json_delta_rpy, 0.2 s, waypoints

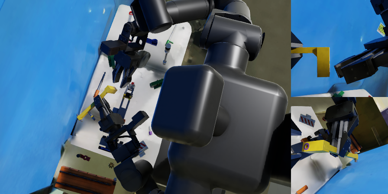R 290 -98 217, 6 78 -62, 88 -34 -34, 31. L 338 -7 218, 75 -65 -14, -35 -22 -91, 11. Camera 124 99 1150, 6 -18 -98, -95 -32 0

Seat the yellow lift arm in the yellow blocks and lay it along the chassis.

{"right": {"position": {"x": 0.5, "y": -0.3, "z": -0.2}, "rotation": {"roll": -0.1, "pitch": 0.0, "yaw": -0.1}}, "left": {"position": {"x": -13.6, "y": -4.5, "z": 0.2}, "rotation": {"roll": 11.8, "pitch": -1.9, "yaw": 2.3}, "grip": 0.00}}
